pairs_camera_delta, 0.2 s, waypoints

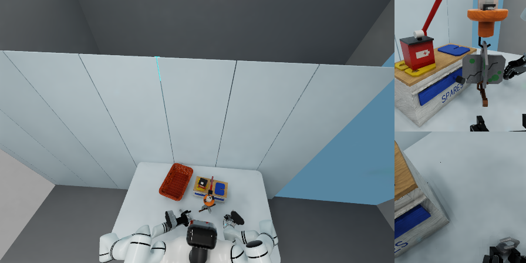R 244 653 1172, 18 16 97, 70 67 -25, 19. L -43 606 1098, 78 2 62, 46 65 -60, 62. Camera 1340, 2 -68 -73

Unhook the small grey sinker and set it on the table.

R: position x=-1 y=-6 z=+6 rotation rx=-0.1 ry=+4.3 rz=-7.2 grip=-19 | L: position x=+0 y=+0 z=+0 rotation rx=+0.0 ry=+0.1 rz=+0.0
